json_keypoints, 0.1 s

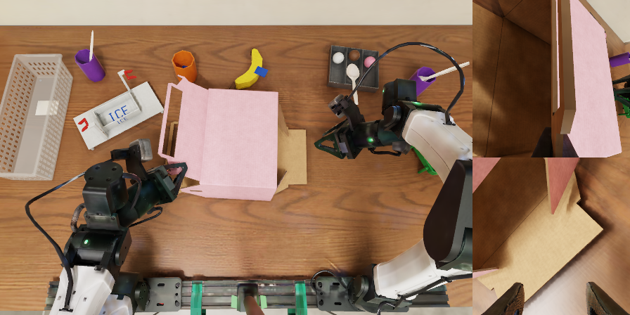R 349 -186 83, 17 67 -72, 67 -62 -41, 42. L 256 143 157, 67 -57 -47, -4 -67 74, 3. Camera 61 33 788, 33 -1 -94, 0 -100 1
{"right": {"points": [328.4, -265.7, 169.9, 328.4, -166.5, 95.7, 369.6, -204.9, 70.2]}, "left": {"points": [175.2, 211.4, 214.1, 255.2, 135.4, 165.6, 256.2, 150.5, 148.8]}}

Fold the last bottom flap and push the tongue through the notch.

{"right": {"points": [342.6, -254.1, 177.4, 345.2, -157.4, 98.1, 379.7, -210.1, 66.4]}, "left": {"points": [175.3, 211.5, 214.0, 255.3, 136.3, 164.7, 256.1, 149.6, 149.8]}}
